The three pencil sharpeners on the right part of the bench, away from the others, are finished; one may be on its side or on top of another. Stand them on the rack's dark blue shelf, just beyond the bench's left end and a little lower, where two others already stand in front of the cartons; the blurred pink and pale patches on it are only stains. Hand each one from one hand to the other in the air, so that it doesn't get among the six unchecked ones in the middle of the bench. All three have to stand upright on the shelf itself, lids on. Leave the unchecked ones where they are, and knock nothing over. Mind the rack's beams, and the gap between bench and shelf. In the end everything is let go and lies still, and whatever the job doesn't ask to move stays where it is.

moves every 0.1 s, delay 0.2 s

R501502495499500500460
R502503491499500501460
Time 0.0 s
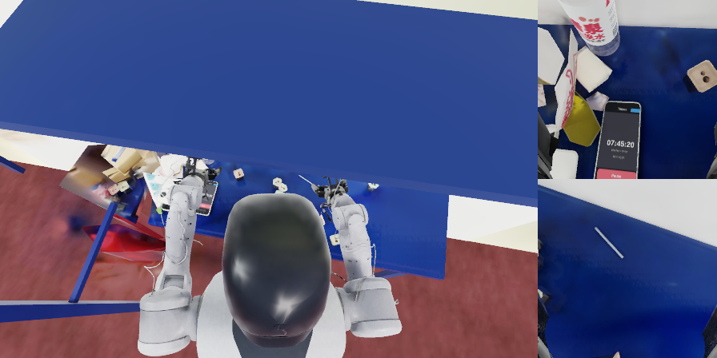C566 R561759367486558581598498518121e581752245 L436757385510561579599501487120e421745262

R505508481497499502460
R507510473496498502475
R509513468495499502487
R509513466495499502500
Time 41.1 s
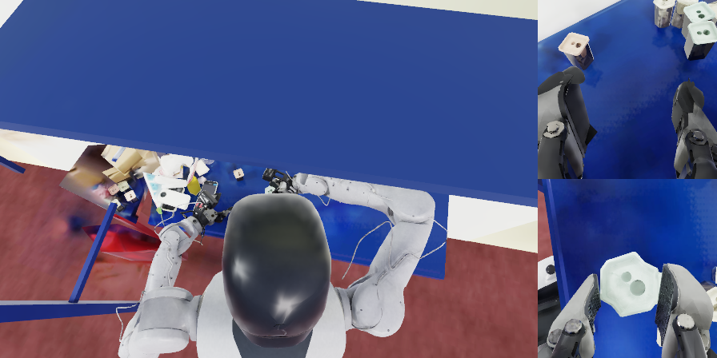C566 R496765357428569507533524591044e598686312 L461767349568533565568505426061e405738229

R462496498500494500500 L503501501
R462495499500494501500
R467496499501495501500
R477497500501496500500
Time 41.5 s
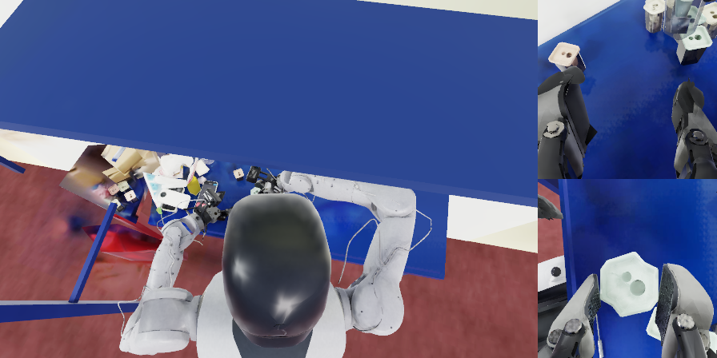C566 R483764356428569502526525593044e590688316 L462767349569534564566504425061e404739231

R481497499500497500500 Le494497501
R483496500500497501500e488508503 Le494496501
R484497499e490508502
R487497501501498501500
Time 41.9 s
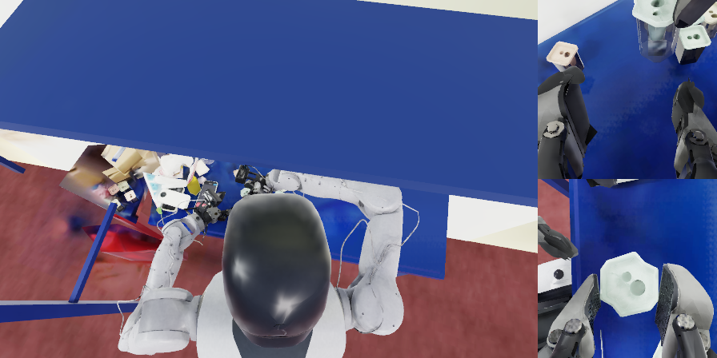C566 R475763355428569498521525595044e583689318 L463767349570534563566504425061e404738231

R489497500
R492497501
R493498501
R493498501500499500500
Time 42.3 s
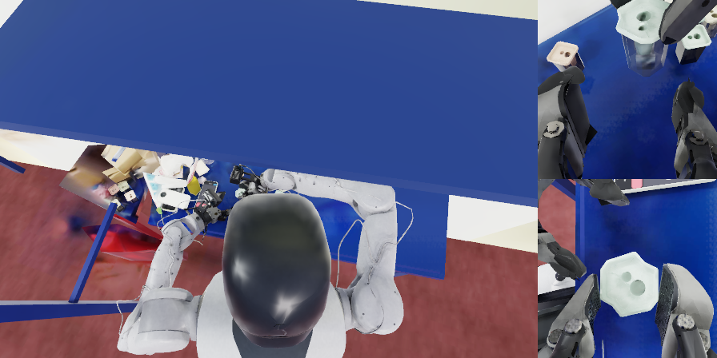C566 R470763354427569497519524595044e579690319 L463767349569534563566504425061e403738232

R493497500
R492497500
R494497501
R497498501
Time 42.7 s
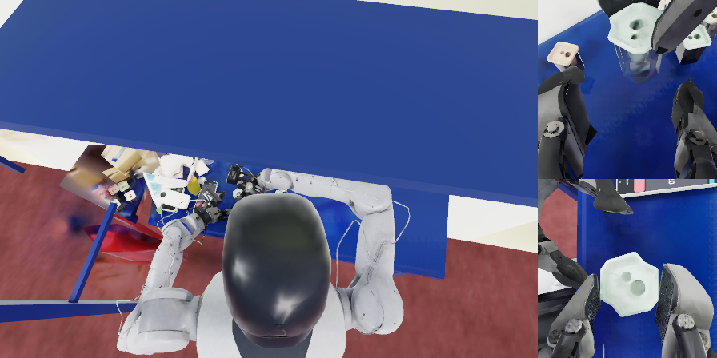C566 R468763354428569496518524595044e577691320 L463767349569534563566504425061e403738232

R499498501
R499498501
R499498501
R499497501
hold
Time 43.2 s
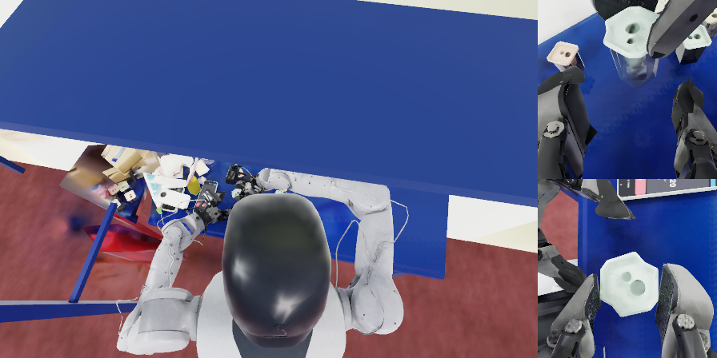C566 R467763354427569496518525595044e576691320 L463767349569534563566504425061e403738232

hold
hold
hold
L504500503
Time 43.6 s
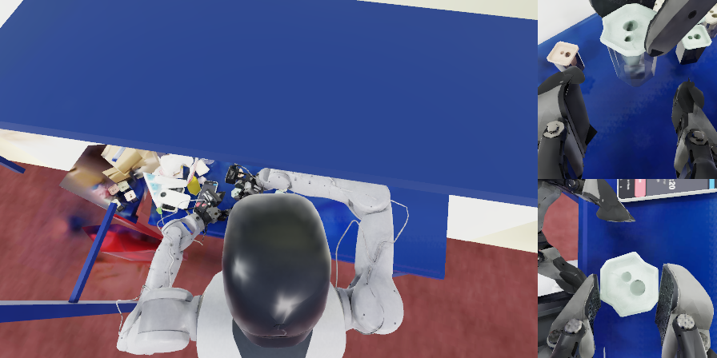C566 R467763354427569496518524595044e576691320 L463767349569534563566504425061e403738232

L508500506
L513500510
L515500512
L513499510
L510500508
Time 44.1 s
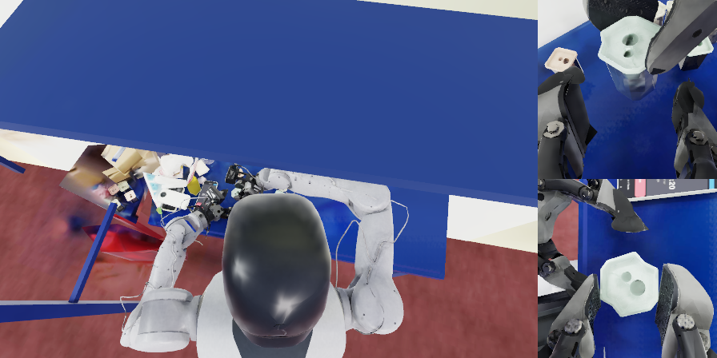C566 R467762354427569496518524595044e576691320 L467767353570534563566504425061e405740235

L505501504499500501494
L502500501499500501494
L500499500500500500488
L500499500500500500488
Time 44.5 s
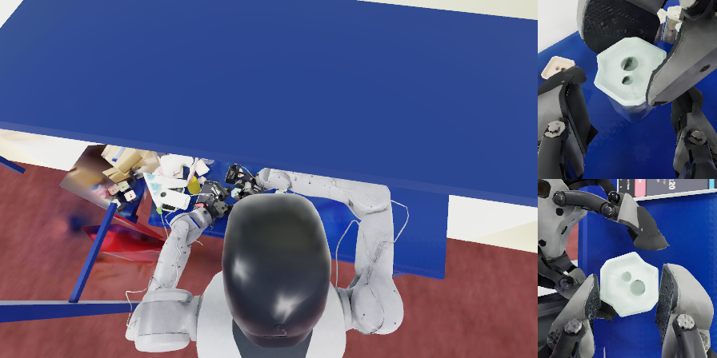C566 R467762354427569496518524595044e576691320 L469767355569535563566504425055e407741238

L500500500500500500488
L500500500500500500488
L500500500500500500488
L500500500500500500488
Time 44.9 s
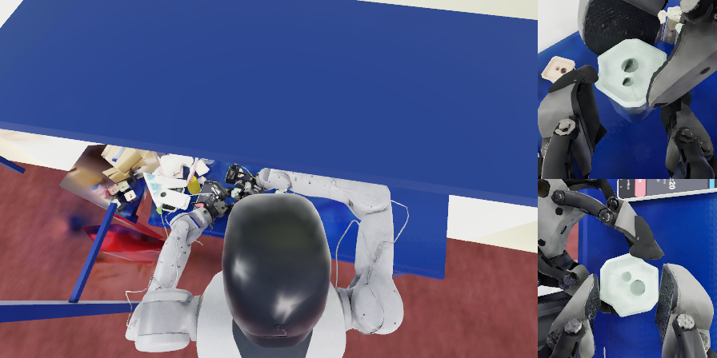C566 R467762354427569496518524595044e576691320 L469767355569535563566504425043e407741238

L500500500500500500494
L500500500500500500494
R500500500500499500514 L500500500500500500494
R500500500500499500513 L500500500500500500504
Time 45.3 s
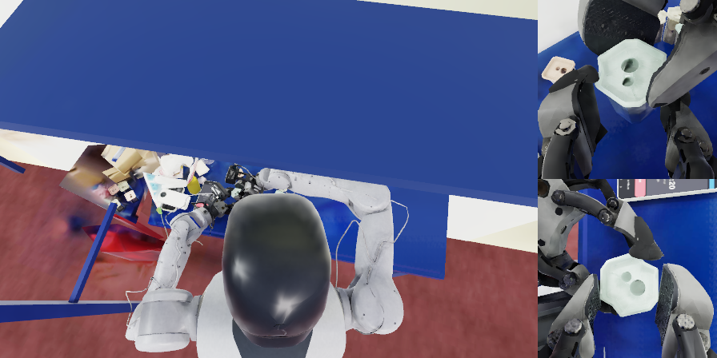C566 R467762354427569496518524595045e576691320 L469767355569535563566504425043e407741238

R500501500500499500509
hold
hold
hold
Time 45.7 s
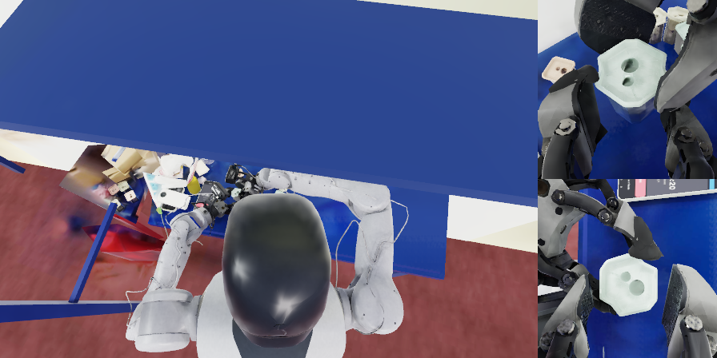C566 R467762355427568496517524595055e577691320 L469767355569535563566504425043e407741238

hold
R504497500
R507494501
R515487503 L494500499
R520482503 L488500498
R525483504 L476501498500499500500
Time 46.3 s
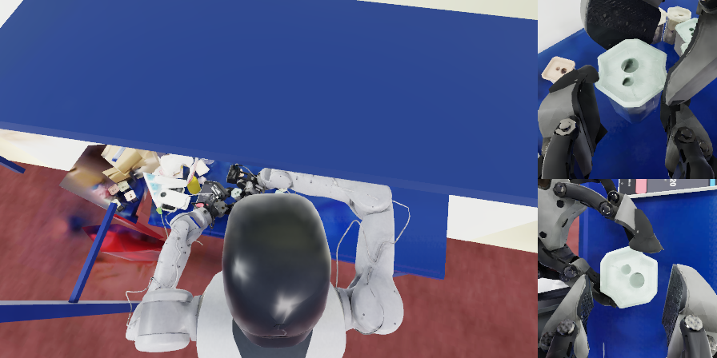C566 R470761354428569495517525596055e579690319 L468767355569535563566504425043e406740237

R528486502 L468501497500497500500
R531490501 L462502498501494500500
R532493500e528501488 L462502498501492500500
R531495500e526503487 L462503499501488501500
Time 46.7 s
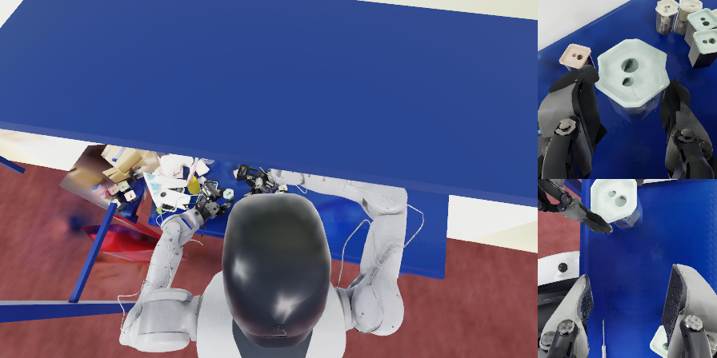C566 R483756355428569495517524596055e590687316 L455767354566533567570505429043e403738233

R529494499 L462502500501485500500
R521496499 L463502500501483500500
R514496501 L463502501502482500500
R507498500 L464502500502481499500
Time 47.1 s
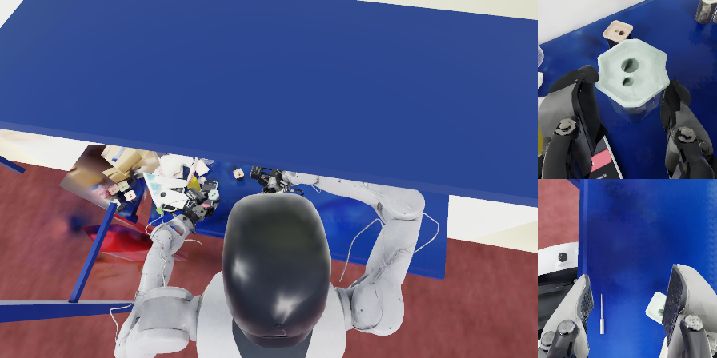C566 R493754355427569495517524595055e597687313 L441767354552533579582506444043e404737226

R503498501 L463503500502480499500
L464503500502480500500
L465504499502480500500
L465505498502480499500
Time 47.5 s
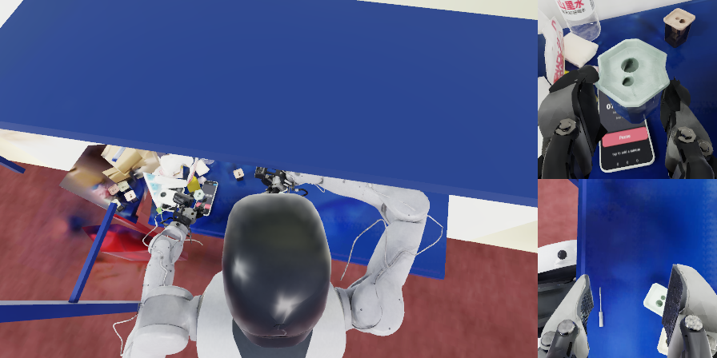C566 R494754355427569495517524595055e599687312 L424769355524530592596508473043e411738218

L465506498502480499500
L465507498502480500500
L465509497502480500500
L465510496502480499500
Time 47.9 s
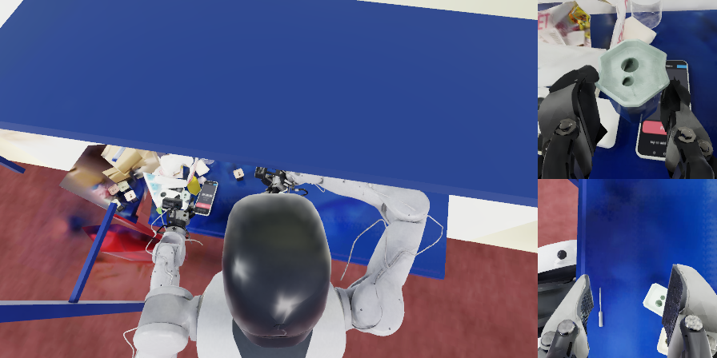C566 R494754355427569495517524596055e599686312 L411770354499527596600508498043e418740215

L465509496503480499500
L465508497503480500500
L466510497502480500500
L466509497502481500500
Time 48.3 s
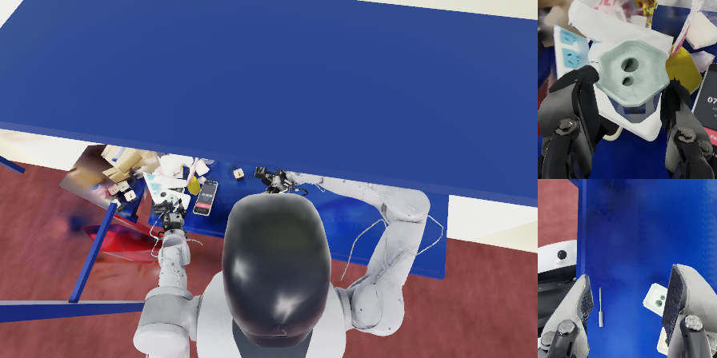C566 R494754355427569495517524596055e599686312 L396775352471524593596508527043e427743217

L466509496503481500500
L465510496503481500500
L466511496502482499500
L465512497502484500500
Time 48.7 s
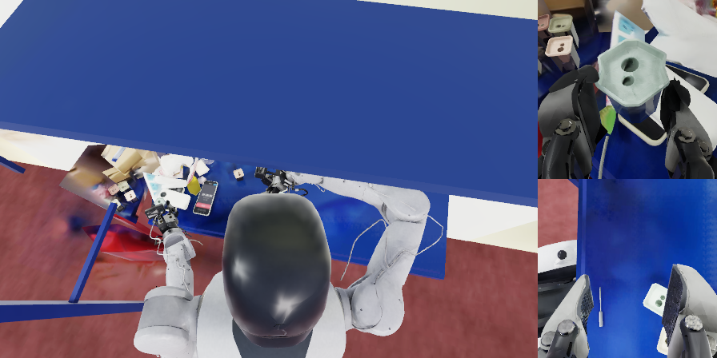C566 R494754355427569495517524596055e599686312 L382779349447521582584507553043e434746223

L466512497502486500500
L466515497501490500500
L467515498501493500500
L466517497500495500500
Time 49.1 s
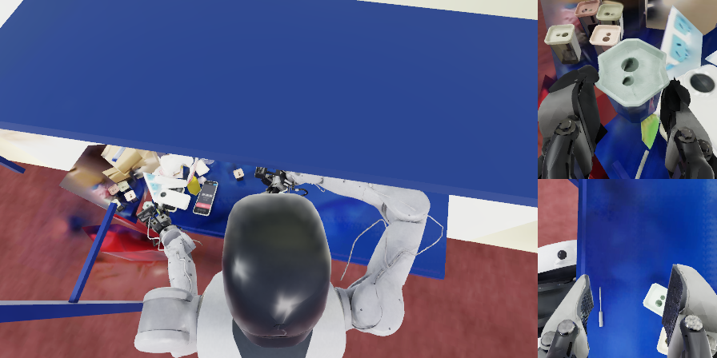C566 R494754355427569495517524596055e599686312 L368784347432520571573505568043e436748231

L467517498
L467518499
L467518500
L468517502498499498500
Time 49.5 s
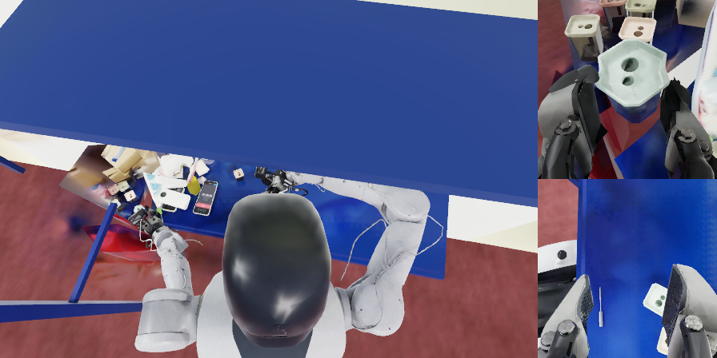C566 R494754355427569495517524596055e599686312 L355792346429520568570505571043e432749237

L471514504497499497500
L479508505
L483506506498500498500
L485506507497500497500
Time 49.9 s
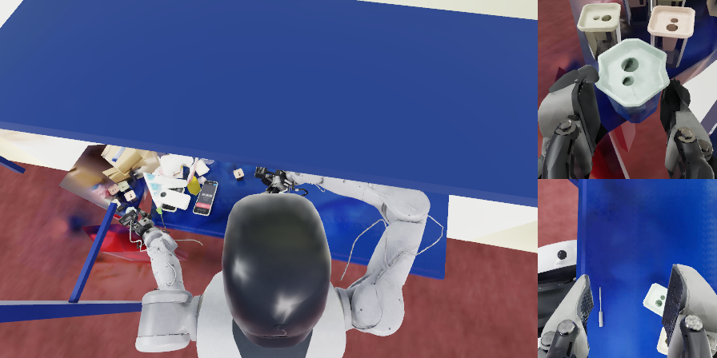C566 R494754355427569495517524596055e599686312 L344799347430524567570505571043e425748243

L485503507498500498500
L489503505499500498500
L491503504499500498500
L493502503
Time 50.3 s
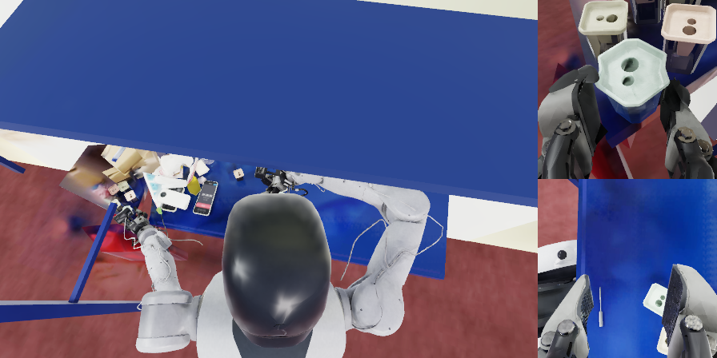C566 R494754355427569495517524596055e599686312 L340801349431528566570505571043e422747247

L493501503499499499500
L494501503
L493500504499500499500
L493501503
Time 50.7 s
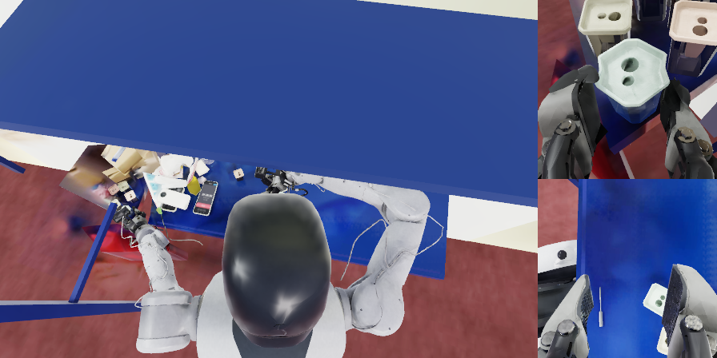C566 R494754355427569495517524596055e599686312 L337802350431531566570504571043e420747249

L494500503499500499500
L497500502
L498498501
hold
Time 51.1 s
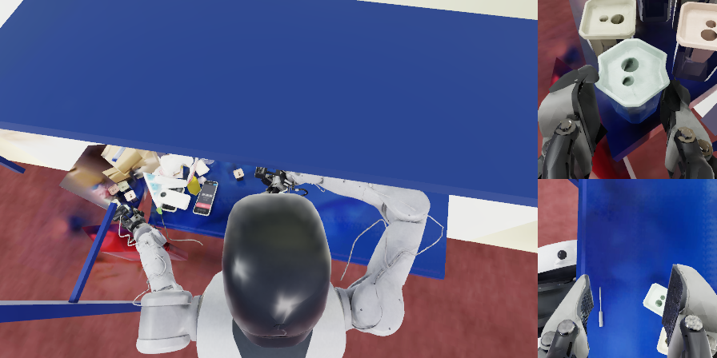C566 R494754355427569495517524596055e599686312 L336802351432533565570504571043e419746250

hold
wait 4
L500502500
L501504500
L501505501500500501500
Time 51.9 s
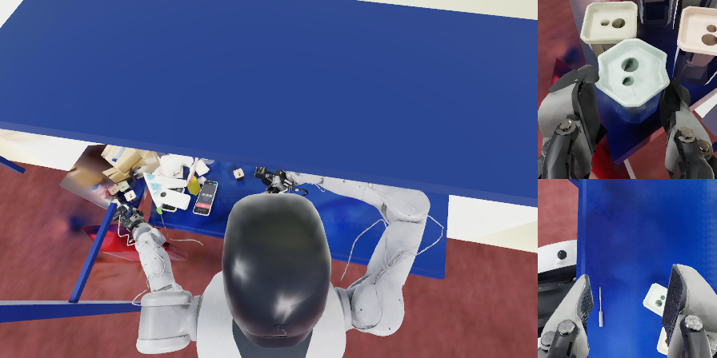C566 R494754355427569495517524596055e599686312 L335802351432533565570504571043e418746251

L501505501
L501503501499500501514
L501501501499500500513
L500499501500500500509
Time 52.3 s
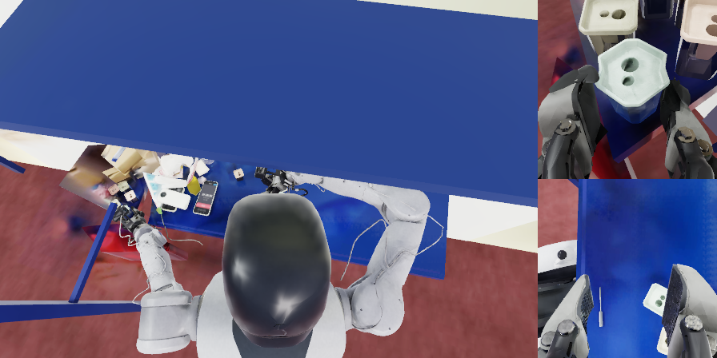C566 R494754355427569495517524596055e599686312 L336804350431532565570505571046e418746251

hold
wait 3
L503497497501500501500
L507494494502500502500
L516491488503499503500
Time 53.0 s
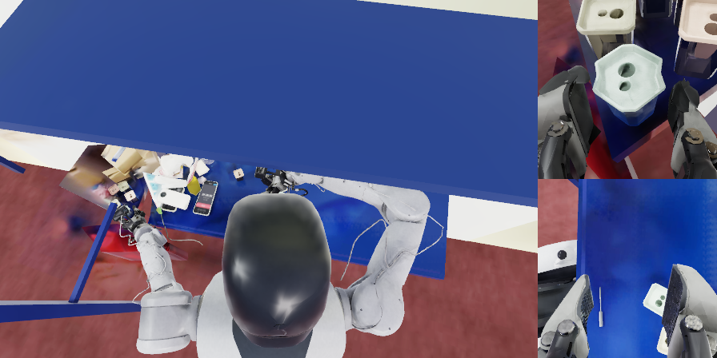C566 R494754355427569495517524596055e599686312 L336803351431531566570505571055e419746250

L522487484504500504500
L528486486504500504500
L531486488504500505500
L535486494503500503500
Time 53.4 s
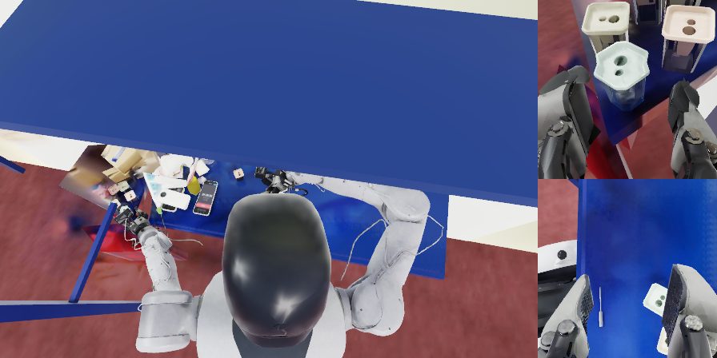C566 R494754355427569495517524596055e599686312 L343798346429524566569506572055e425748243

L534487495502500502500
L534487498
L530489499
L522493500
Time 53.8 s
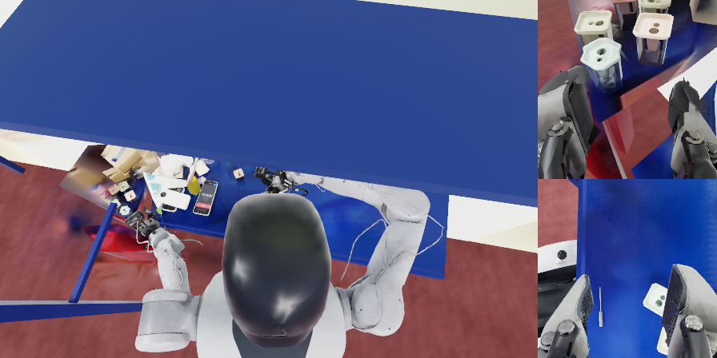C566 R494754355427569495517524596055e599686312 L358791345428519567569506572055e433749236

L518494500
L516495499
L515496499
L512497499
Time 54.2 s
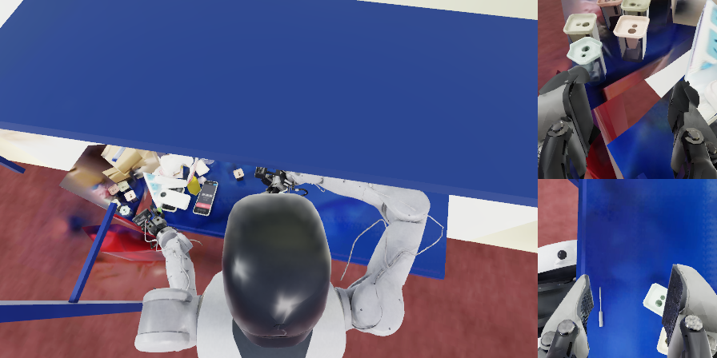C566 R494754355427569495517524596055e599686312 L365788346429518568569505572055e437749233

L510498499
L507499499
L506500499
L507499499
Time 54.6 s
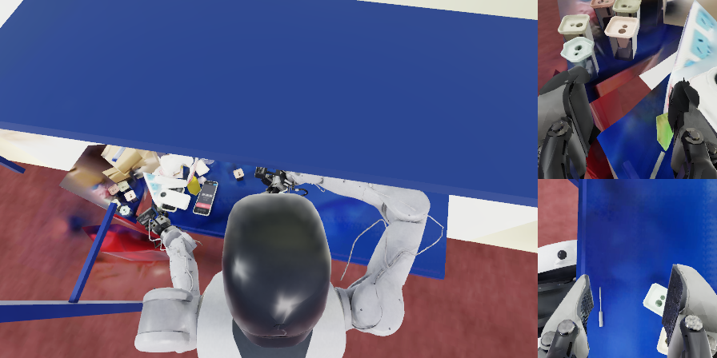C566 R494754355427569495517524596055e599686312 L369786346429518568569505572055e438749232

L508499499
L507499499
L504500499
L502501499
